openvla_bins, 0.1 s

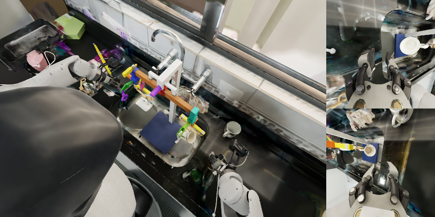R 221 206 792, -4 -28 96, 76 62 21, 27. L -252 -136 1059, 60 26 76, 67 34 -65, 28. Camera 931, 0 -45 -89

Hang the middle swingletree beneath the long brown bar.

133 129 120 126 136 117 59 125 123 130 134 124 141 60
